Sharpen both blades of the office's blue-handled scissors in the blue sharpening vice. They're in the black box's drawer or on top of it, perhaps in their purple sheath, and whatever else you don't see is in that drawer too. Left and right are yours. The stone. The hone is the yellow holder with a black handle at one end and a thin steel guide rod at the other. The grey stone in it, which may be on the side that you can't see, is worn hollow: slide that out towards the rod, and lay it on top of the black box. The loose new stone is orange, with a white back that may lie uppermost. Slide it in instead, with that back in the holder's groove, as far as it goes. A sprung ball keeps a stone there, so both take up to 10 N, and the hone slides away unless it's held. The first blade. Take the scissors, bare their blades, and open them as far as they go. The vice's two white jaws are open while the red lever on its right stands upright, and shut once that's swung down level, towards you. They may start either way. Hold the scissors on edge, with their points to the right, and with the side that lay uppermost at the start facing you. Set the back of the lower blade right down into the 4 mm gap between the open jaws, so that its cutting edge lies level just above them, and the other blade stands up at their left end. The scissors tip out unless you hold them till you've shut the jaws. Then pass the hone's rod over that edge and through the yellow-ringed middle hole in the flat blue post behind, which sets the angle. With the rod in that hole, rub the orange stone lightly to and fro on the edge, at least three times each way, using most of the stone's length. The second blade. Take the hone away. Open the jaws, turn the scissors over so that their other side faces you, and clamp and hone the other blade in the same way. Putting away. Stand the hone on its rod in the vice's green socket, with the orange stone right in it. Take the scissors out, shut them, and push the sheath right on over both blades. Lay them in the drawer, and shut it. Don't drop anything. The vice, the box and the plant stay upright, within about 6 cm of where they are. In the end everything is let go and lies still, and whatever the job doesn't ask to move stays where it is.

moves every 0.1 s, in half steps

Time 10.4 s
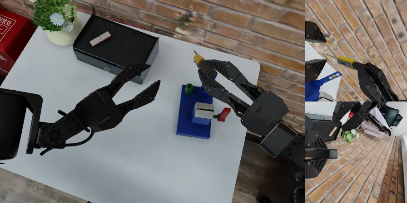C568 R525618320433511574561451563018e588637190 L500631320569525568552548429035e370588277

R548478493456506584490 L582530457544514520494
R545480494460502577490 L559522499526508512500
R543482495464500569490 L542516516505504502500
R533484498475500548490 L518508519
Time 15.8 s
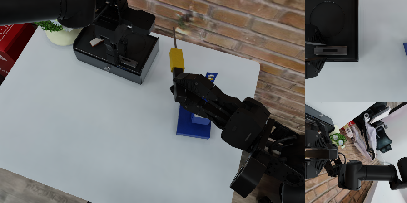C568 R508616310421509560521411541018e585639194 L471671358500600500460500409027e418569305

R446504488558482444490 L498466501
R444504487560480448490 L484446510501482502500
R444500487560478450490 L473438519501466502500
R444500487557478451490 L456456531502442499500
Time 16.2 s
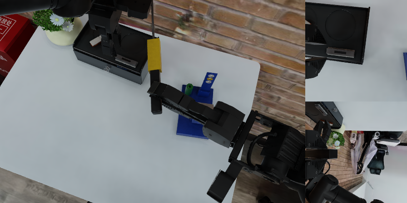C568 R495618306417518553474404493018e587635206 L467662360500600499477499403028e417565303

R446496486556476456490 L442476539502422499500
R456492484541480468490 L434486541500414500506
R475494494528490479490 L436486541500414500506
R487496499514496491490 L441492537500426500507
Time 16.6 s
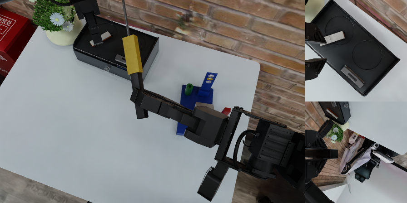C568 R487618304416523549457417464018e587632213 L454659369500600500538500407033e416567304

R496496500 L450496533500434500500
L473516519500460500500
L488530509500484500500
L496524500
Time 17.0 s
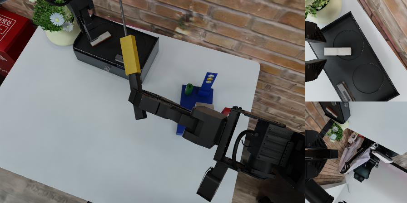C568 R487617303416523549457418464018e587632214 L449662372500600500559500419036e418572305

L497506499
hold
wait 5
L500514500
L501528497500502500500
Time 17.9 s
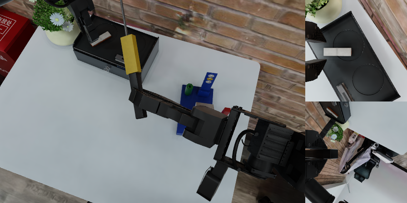C568 R487617304416523549457417464018e587632214 L449663372500600500559500420036e419572305

L500540496
L499542496
L499534498
L497524499
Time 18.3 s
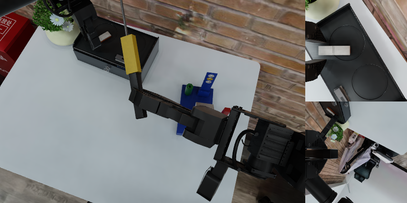C568 R487617304416523549457417464018e587632214 L449670372500600500559500419036e419576306

L498512501502500499464
L498506501500500500464
L498502501499500498475
L498502501500500500482
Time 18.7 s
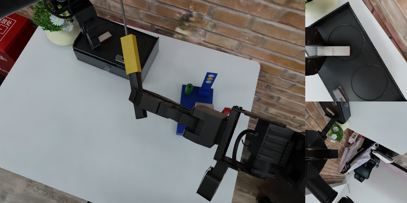C568 R487617304416523549457417464018e587632214 L449671372500600500559500419019e418577306

L496502501500500500482
L498502501500500500482
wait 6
L497482499
L497462499
L498430505504508499490
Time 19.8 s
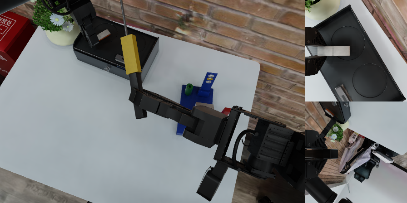C568 R487617304416523549457417464018e587632214 L449668371500600500559500419020e418575305

L497410510506518498490
L494390519513544495490
L490380525521568492490
L485374523523576492490
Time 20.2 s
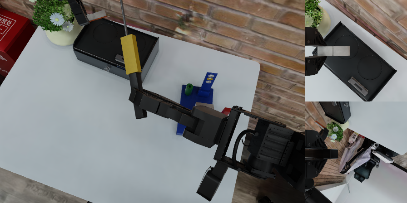C568 R487617304416523549457417464018e587632214 L448647375505600508530506405020e407564301

L487374522523576494490
L501380519528578494490
L511384517530580493490
L528396511532582499490
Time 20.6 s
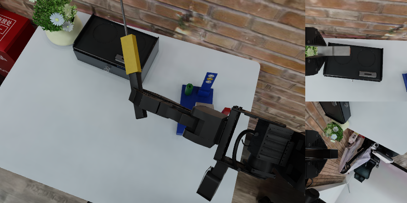C568 R487617304416523549457417464018e587632214 L449620379519596522464527411020e395559294

L538400511536580500490
L561414499537580503490
L571424497542576504490
L582434491543576506490
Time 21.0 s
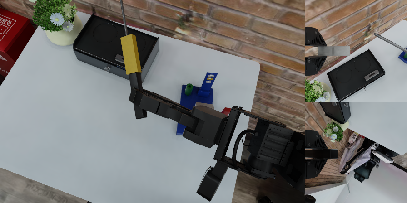C568 R487617304416523549457417464018e587632214 L462604379533588533422545458020e396557294

L578438493541574506490
L562466466527550503490
L543494444515524501490
L531512422506512500490
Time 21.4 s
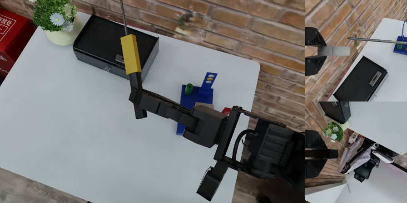C568 R487617304416523549457417464018e587632214 L473599371542583537413548492020e396556293

L531516412
L523522413
L523522411
L521518424
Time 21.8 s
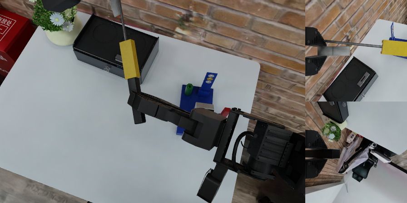C568 R486618302415523547457418463018e587632214 L476602358542582540413549490020e385559287

R504496511 L527520424498510501490
R506492517 L519516448496508501490
R509490520503506501490 L515514460494510502490
R512490521503506501490 L514512469494508502490
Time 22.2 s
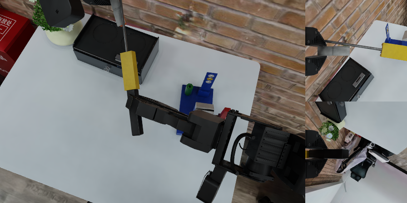C568 R485619301414524546457418463018e587632213 L477603354542581540413549491020e383560285

R512488521503506501490 L514512469494508502490
R512488521501506502490 L514512469496508501490
R512488521501506502490 L514512469496510501490
R510488522503506501490 L512512470495510504490
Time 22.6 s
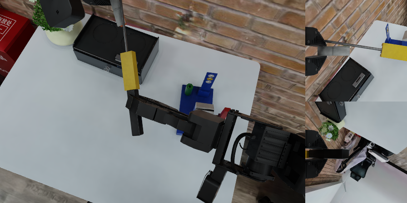C568 R485619300414524546457417463018e587632214 L477603354542581540413549491020e383560285

R510490522503506501490 L512512470495510504490
R512488521503506501490 L512512470494508502490
R512488521503508501490 L512512470494508502490
R512488521503508501490 L512512470496508501490
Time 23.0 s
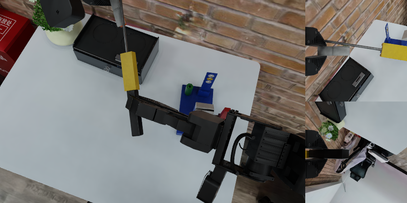C568 R485619300414524546457418463018e587632213 L477603354542582540413549491020e383560286

R513488523501506504490 L513512472496508501490
R513486523501506504490 L513512472496508501490
R513486523503508501490 L513512472494508502490
R513486523503508501490 L513512472494508502490
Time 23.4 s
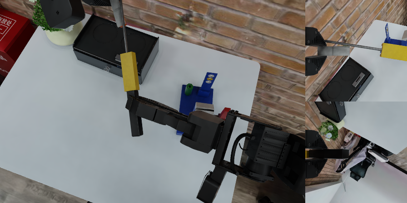C568 R485619300414524545458418463018e587632213 L477603354542582540413549491020e383560285

R513486523503508501490 L513512472496508501490
R513486523503508501490 L513512472496508501490
R513486523501508502490 L511512472494508502490
R513486523501508504490 L511512472494508502490
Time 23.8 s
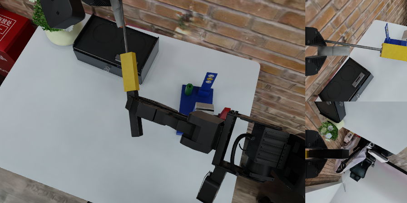C568 R485619300414524546457418463018e587632213 L477603353542582540413549491020e383560285

R512486526503506503490 L511510472496508501490
R513486525503506501490 L512512474496508501490
R513486525503508501490 L512512474496508501490
R513486523503508501490 L513512472494508502490
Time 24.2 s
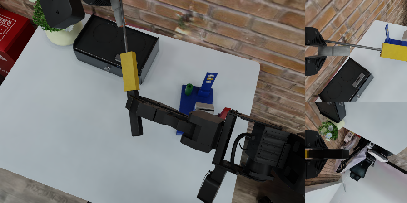C568 R485619300414524545457418462018e587632214 L477603354542581540413549491020e383560285

R513486523501508502490 L513512472494508502490
R513486523501508502490 L511512472494508502490
R513488523503508503490 L511512472494508502490
R513488523503508503490 L511512472496508501490
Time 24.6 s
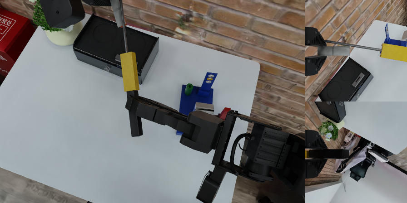C568 R485619300414524546457418463018e587632213 L477603353542582540413549491020e383560285

R513486523501508502490 L511512472496508501490
R513486525501508502490 L511512472496508501490
R513486525503508501490 L512510474496508501490
R513486525503508501490 L512512474495508504490
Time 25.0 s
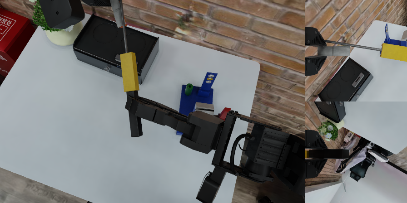C568 R485619300414524546457417463018e587632213 L477603353542582540413549491020e383560285

R513486525503508501490 L512512474495508504490
R513486525503506501490 L511512472496508501490
R513486525503506501490 L511512472496508501490
R513488523503508503490 L511512472494508502490
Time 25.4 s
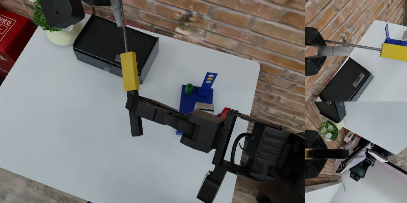C568 R485619300414524545457418463018e587632214 L477603354542581540413549491020e383560285

R513488523501508504490 L513512472494508502490
R513486523501508502490 L511512472494508502490
R513486525503508501490 L511512472496508501490
R513486525503508501490 L512512474496508501490
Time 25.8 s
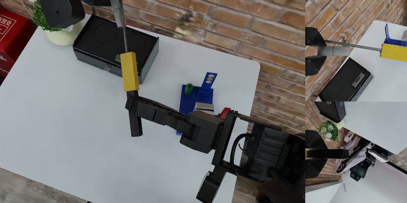C568 R485619300414524546457418463018e587632213 L477603353542582540413549491020e383560285

R513486523503508501490 L511512472496508501490
R513486523501506502490 L511512472496508501490
R513486525501506504490 L511512472494508502490
R513488525503508501490 L511512472494508502490
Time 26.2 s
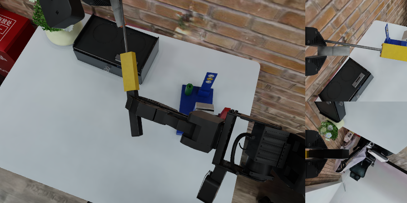C568 R485619300414524545458417463018e587632214 L477603354542581540413549491020e383560285

R513488523503508501490 L513512472495508504490
R513488523503508501490 L513512472497508503490
R513486523503508501490 L513512472496508501490
R513486523501508504490 L511512472496508501490
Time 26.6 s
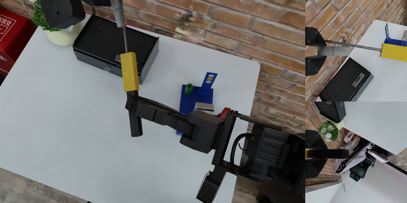C568 R485619300414524545457418463018e587632213 L477603353542582540413549491020e383560285

R513486525501508504490 L511512472494508502490
R513486525503508501490 L512512474494508502490
R513486525503508501490 L512512474496508501490
R513486525503508501490 L511512472496508501490
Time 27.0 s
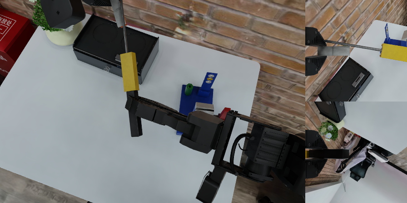C568 R485619300414524546457418463018e587632213 L477603353542582540413549491020e383560286

R513486525503508501490 L511512472496508501490
R513486525503508501490 L511512472494508502490
R513486525501508504490 L512512474494508502490
R513486525501508504490 L508506488496508501490
R513486525503506501490 L503502503496508501490
R513486523503506501490 L499498520496506501490
